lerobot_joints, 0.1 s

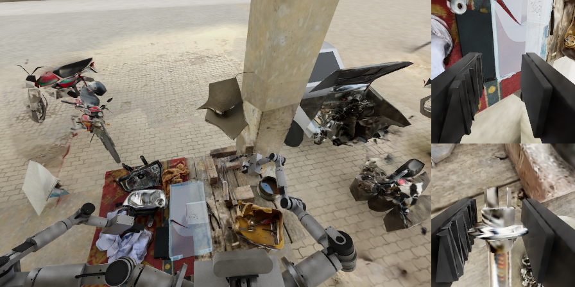R joints 161 -88 -41 -36 1 82 -82, 663 -188 99, 32 45 -83, 93 -30 19, 35. L joints 164 23 -131 -112 -139 49 11, 255 468 187, 7 -64 -77, 6 -76 64, 30. Camera -122 73 1206, 70 -4 -72, -7 -100 -1
{"right_j1.pos": 160.6, "right_j2.pos": -87.7, "right_j3.pos": -41.1, "right_j4.pos": -36.0, "right_j5.pos": 1.5, "right_j6.pos": 81.8, "right_j7.pos": -82.1, "right_grip.pos": 49, "left_j1.pos": 164.2, "left_j2.pos": 22.7, "left_j3.pos": -130.6, "left_j4.pos": -111.7, "left_j5.pos": -139.0, "left_j6.pos": 49.4, "left_j7.pos": 11.1, "left_grip.pos": 41}

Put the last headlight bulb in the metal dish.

{"right_j1.pos": 157.6, "right_j2.pos": -87.0, "right_j3.pos": -35.8, "right_j4.pos": -32.9, "right_j5.pos": 3.9, "right_j6.pos": 70.2, "right_j7.pos": -87.3, "right_grip.pos": 44, "left_j1.pos": 164.2, "left_j2.pos": 22.7, "left_j3.pos": -130.6, "left_j4.pos": -111.7, "left_j5.pos": -139.0, "left_j6.pos": 49.4, "left_j7.pos": 11.1, "left_grip.pos": 40}
